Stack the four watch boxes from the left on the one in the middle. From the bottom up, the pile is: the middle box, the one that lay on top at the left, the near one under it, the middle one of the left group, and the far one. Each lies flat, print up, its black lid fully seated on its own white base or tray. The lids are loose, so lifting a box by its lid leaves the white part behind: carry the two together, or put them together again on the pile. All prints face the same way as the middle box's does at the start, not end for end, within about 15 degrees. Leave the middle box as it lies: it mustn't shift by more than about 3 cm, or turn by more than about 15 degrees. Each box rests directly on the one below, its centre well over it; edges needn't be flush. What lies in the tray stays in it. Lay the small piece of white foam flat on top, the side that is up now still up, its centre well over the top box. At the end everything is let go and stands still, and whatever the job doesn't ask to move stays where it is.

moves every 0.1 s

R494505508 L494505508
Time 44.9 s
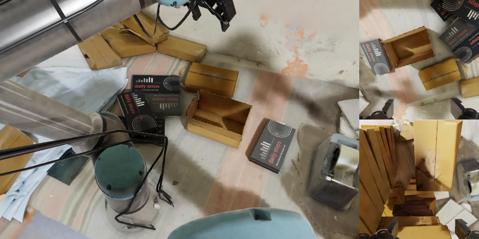C548 R650577274535587535429500570088 L522577400533589532429502570087

R487510516 L488510516
R474520532500502501500 L476520530
R462528545500503501500 L467528541499500500500
R448536557500506503495 L457535549498500500500
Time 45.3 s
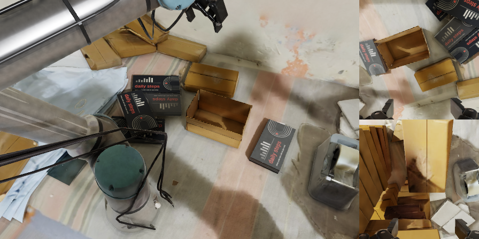C548 R646580279534587535429500571088 L518580405533589532429502570087

R438542566500508504495 L450541554496501500500
R429545570500512506483 L447543554495501501500
R423547572499514507483 L445545552494501501500
R417547570499518509476 L447544548493502501500
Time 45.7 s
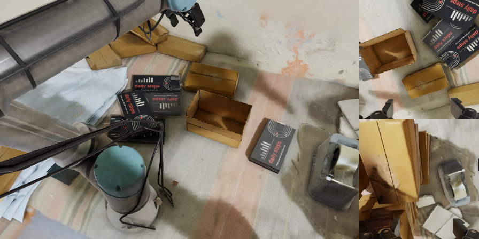C548 R629591297533589531436497577077 L505591419533590528429504570087

R413547568499521510477 L449544545492502501500
R409546564499524511476 L453542540491504501500
R405545561499527512477 L457541537490504501500
R402543557499529513476 L461538534489506501500
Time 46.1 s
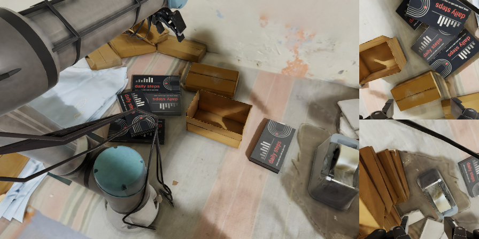C548 R608602313529593524453492588053 L494602429532592520431508572087

R400541555499531513477 L465537530489506501500
R398540552499533514477 L468536526488507502500
R397540550499535514478 L471535522488508502500
R396539548500537515477 L474534518488509503500
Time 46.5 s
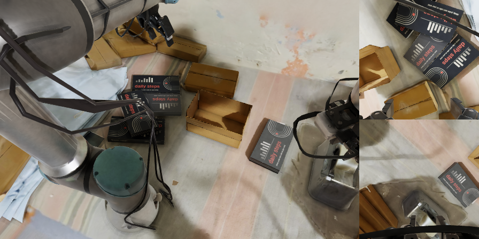C548 R584612326523596516479488597030 L486611436531594509435514575087

R395538547500538515478 L476533514488509503500
R394537547500539516477 L478532510487510503500
R393536547500539516478 L479531506487510503500
R393536548500539516487 L481531501487511503500
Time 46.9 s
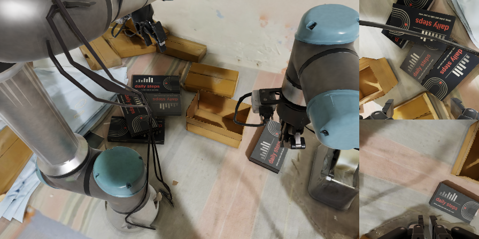C548 R559621338515598511513487598008 L480619438529596497441521578087

R393536548501540516488 L482530498487511504500
R394535549501540516500 L482529494488511504500
R394535551502540516500 L482529490488511504500
R394534552502540517500 L482529486488512505500
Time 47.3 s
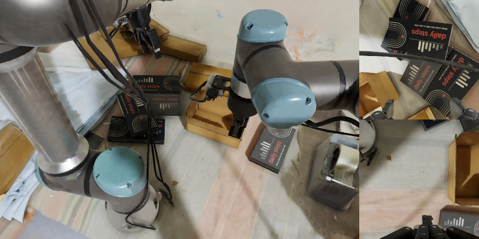C548 R534630350505600509546490588001 L476626437525596484447527581087

R395534553502540517500 L482529483488512505500
R396535555502540516500 L480529479488512505500
R397535556502540516500 L479530477488512505500
R398536557503538515500 L476531475489512505500
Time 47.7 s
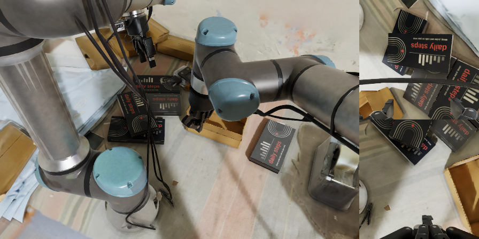C548 R510638364495599511574497568001 L472633433519594473454533583087

R399538558503537514500 L473533473489512505500
R404539553503532512500 L468536476491511505500
R410540549502527510500 L464537480493510504500
R425538539502519507500 L464536488495507503500
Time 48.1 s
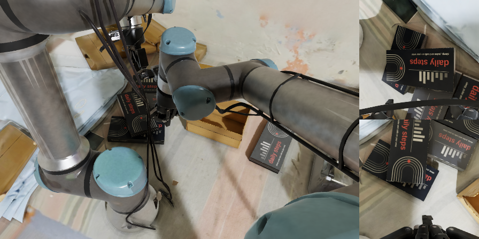C548 R487647377488598516589503545001 L464641427512593464461538584087

R439536530501512504500 L465534495497505502500
R459527520501506502500 L474525499499503501500
R474518512500503501500 L483517500
R486510507 L490510501
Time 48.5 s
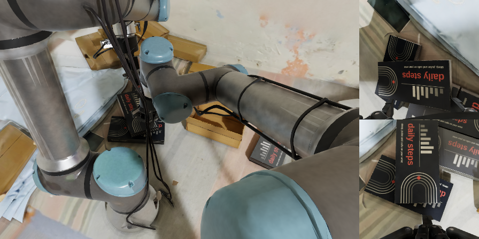C548 R475654383487598518592506538001 L458648426510592462463539584087

R493505503 L495505500
R496502502 L498503500
R498501501 L499502500
hold
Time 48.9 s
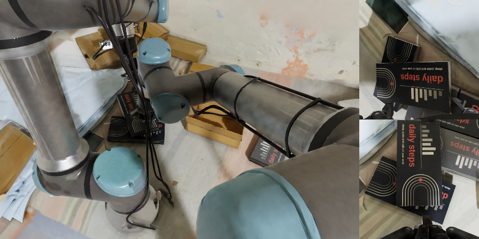C548 R474655384487598517592506538001 L457649426510592462463538585087

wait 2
R496507500 L496507498
R494513500501499501500 L492513496
R492524500 L490523495500499501500
R491533500501498502500 L489532495501498502500
R492538500 L491537497
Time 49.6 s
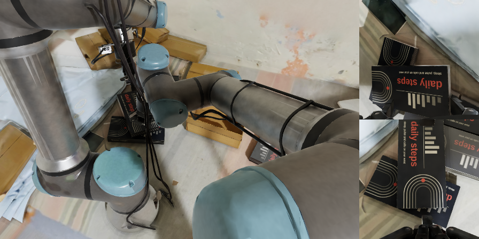C548 R472659384486597518592506538001 L455654425509592463462538584087

R493540501 L492539498
R495535501 L494534500
R496531501 L496529500
R497521502 L498520499
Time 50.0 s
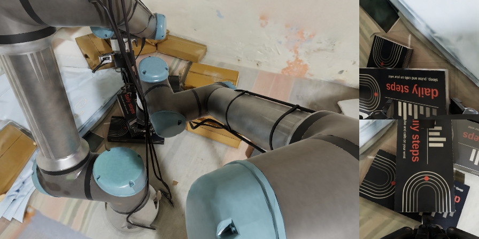C548 R471668384485597518592507539001 L453662425509593463461537584087

R497514503 L500513497
R497508504 L501507495
R497504505 L502504494
R498501505 L502502495
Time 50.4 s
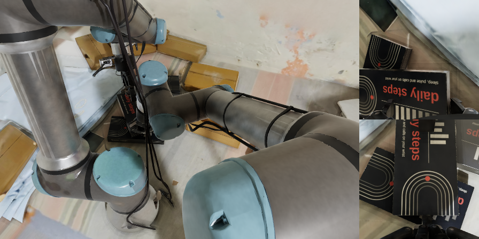C548 R470670385485597518592507539001 L453665424509593463461537584087

R499500503 L502500497
R499500502 L502499498
R499499502 L502499498
R499499502 L501499498
R499499502 L501499499
R500499502 L501499498
R500499502 L501499498
R500499501 L501498498
L501497498
L502493498
L502490498
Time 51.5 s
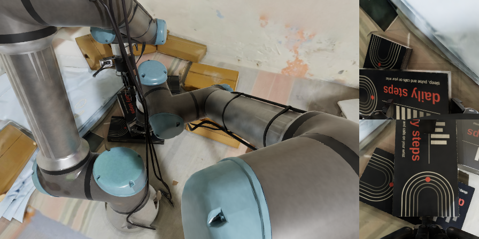C548 R470671385485597517592507539001 L453664424508593464461536584088

L503486497
L503483497
L504481496
L504479495
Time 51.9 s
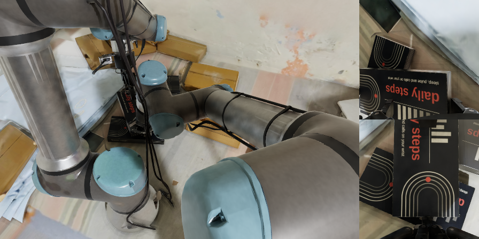C548 R470671385485597517592507539001 L454661424508593464461536585088

R501499499 L505481493
R501498498 L506482492
R502498496 L506487490
R503497494 L506492489
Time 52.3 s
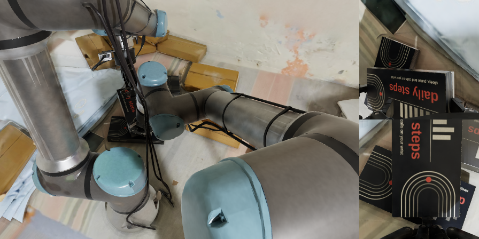C548 R470671385485597517592507539001 L455657422508593464461536585088

R503496495 L505496491
R502496496 L504499492
R502496498 L501499499
R501496500 L498498506
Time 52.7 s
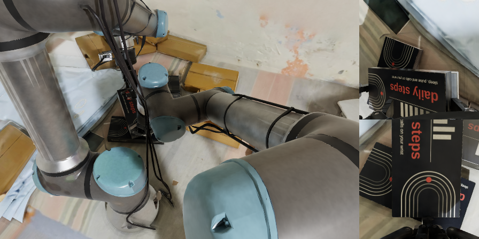C548 R471671383485597517592507539001 L455657421508593464461537584088

R500496501 L496502510
R500497501 L494506514
R501498500 L494512513
R501498500 L494518512
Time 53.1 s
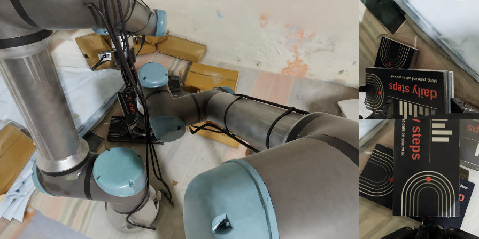C548 R471671383485597518592507539001 L454658423509593463461537584087

R501498500 L495521508
L496521505
R500499501 L498518501
R499499503 L500514497
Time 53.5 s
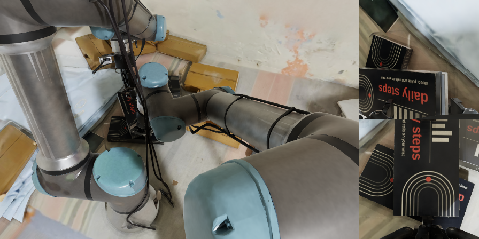C548 R471670383485597518592507539001 L453662425509593463461537584087

R499500505 L501509496
R498499507 L502505495
R498500507 L503502495
R498501507 L503501495
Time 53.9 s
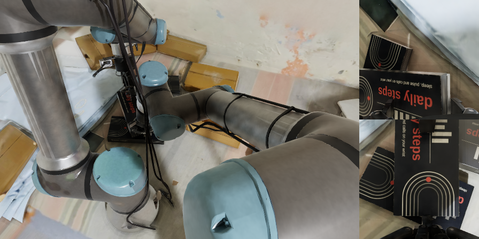C548 R470670384485597518592507539001 L453665424508593463461537584087

R498501505 L503500496
R499502504 L502499498
R499502502 L502499498
R499501502 L501499498
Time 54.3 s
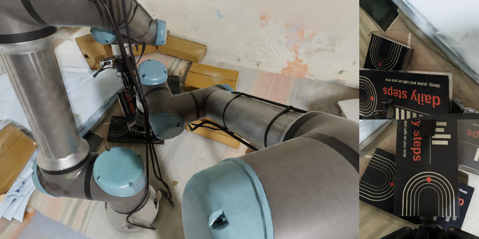C548 R470670385485597518592507539001 L454665423508593464461537584088

R499501502 L501499498
R499501502 L501499498
R499501502 L501499498
L501499498
R500491501 L502490498
R501482501 L503480497
R501464501 L503463497
R501446501 L503447498
R501453502 L503454499
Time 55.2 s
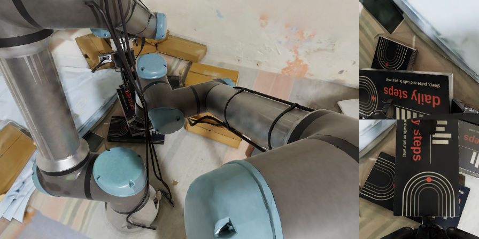C548 R470664385485597517592507539001 L454658423508593463461537584088

R501464502 L503465499
R500478502 L502479498
R500487503 L502488498
R500493503 L502494498
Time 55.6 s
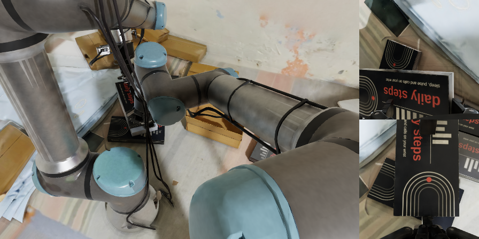C548 R470658385485597517592507539001 L454652423508593464461537584088

R500495503 L502496498
R500496503 L502497498
R500496503 L501498498
R500496503 L501498498
R500497503 L501498498
R500497503 L501498498
R500497503 L501498498
R501502501502500502500 L503502496500500501500
R503506499502500503500 L505505495500500502500
R503507499502500503500 L505506494
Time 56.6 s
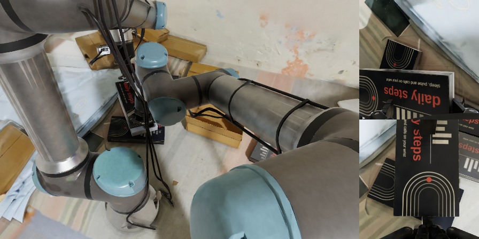C548 R471658385484597518592508539001 L455652423508593464461536585088

R504510498502500505500 L506508493500499504500
R504510498502499506500 L506508493500499505500
R504511498502499507500 L506508493500499506500
R503508499502499506500 L505506494500499505500
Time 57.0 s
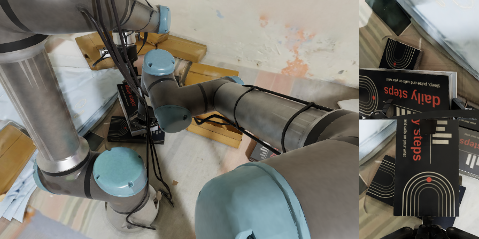C548 R472661384480596518591511540001 L456654421504593464459534584088

R502508500502500504500 L504506495500499504500
R501507501502500503500 L502507497
R500507502 L502508497501500502500
R499507503 L501507498
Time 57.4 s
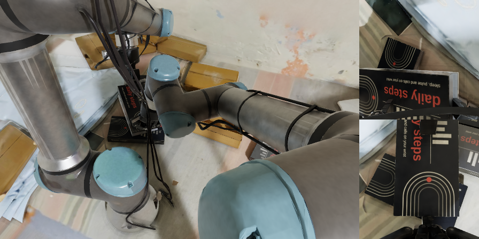C548 R472663383477595519591513540001 L456655421502594465457532584088

R498505502 L500506497
R496505501 L498504497
R496505501502501498500 L498503497501501498500
R496505501503501496500 L498503497502501496500
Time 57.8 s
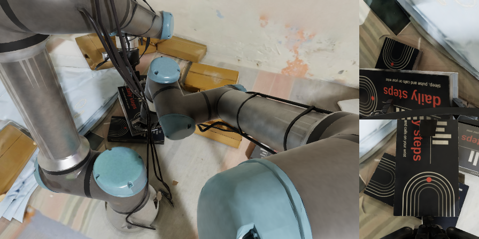C548 R472664383477595520591513540001 L456657421501594466457531585088

R497505501504501495500 L499504497503501494500
R497506501505501494500 L500504497503501493500
R498505502504501495500 L500503497502501494500
R498505502503501496500 L501503497502501495500
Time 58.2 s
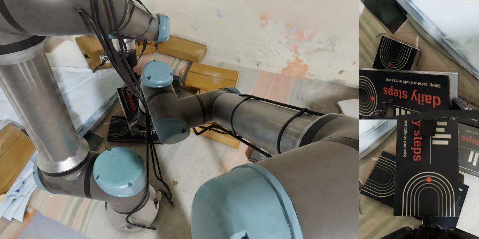C548 R471666383482596523591508540001 L455658421505595469460531586088

R498504502502501498500 L501502497501501497500
R499504502 L501502497
R499504502502501499500 L501502498
R499504502 L501503498
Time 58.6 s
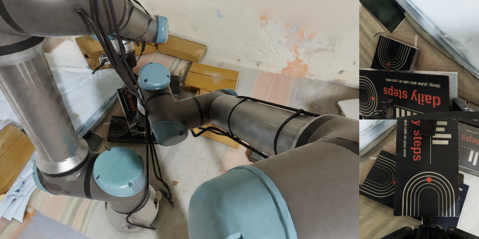C548 R471667383484596524592506539001 L455658421507595470461530587088

R499504502 L501503498
R499504502 L501503497500500499500
R499504502 L501504497
R499504502 L501504497
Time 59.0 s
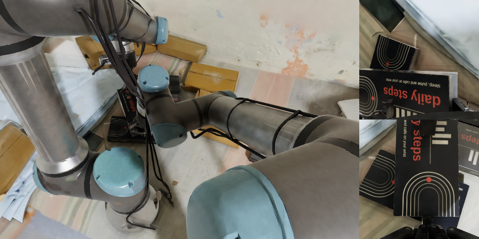C548 R471668383484596525592505539001 L455659421507595470461530587088

R499504502 L501504497
R499504502502500501500 L501503498
R499504502 L501503498500500500500
R499503502 L501502498
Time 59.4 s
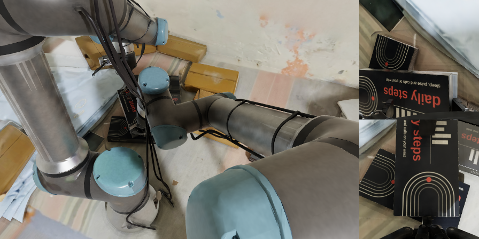C548 R471668383484595525592505539001 L455660421507595471461530587088

R499502502 L501502497
R499501502 L501501497
R499501502 L501501497
R499500502 L501500498
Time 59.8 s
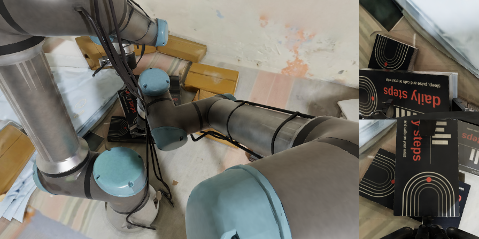C548 R471669383484595526592505539001 L455660421507595471461529587088

R499500502 L501500498
R499500502 L501500498
R499500502 L501500498
R499500502 L501500501499500501500
R499500502 L501499504498501502500
R499501502498500500500 L499500508
R499503501496500500500 L497500511
R499504501494500499500 L496504513
R500506500493500499500 L495507513
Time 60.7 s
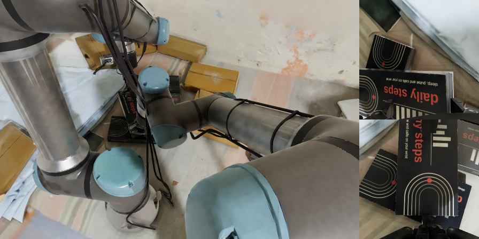C548 R471669384484596525592506539001 L455661423505595470461530587087

R500506501494500499500 L496511509
R500505501496500500500 L497514506
R500503501 L499512501
R500503501 L501509497
